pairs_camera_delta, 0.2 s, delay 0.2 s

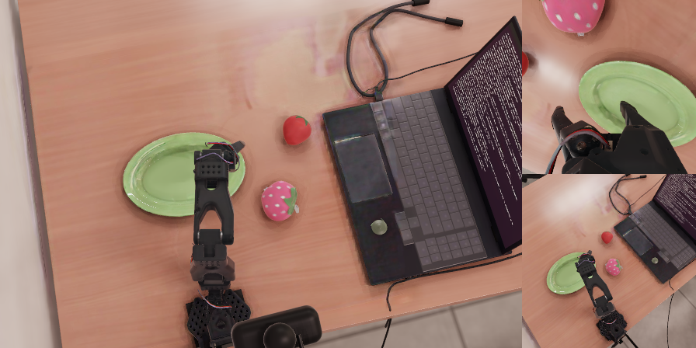R -73 -12 1456, -1 11 99, -72 69 -8, 64. Camera 1423, 0 -36 -93

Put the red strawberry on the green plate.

position x=+20 y=-26 z=+7 rotation rx=+4.3 ry=+2.3 rz=+15.3 grip=+5
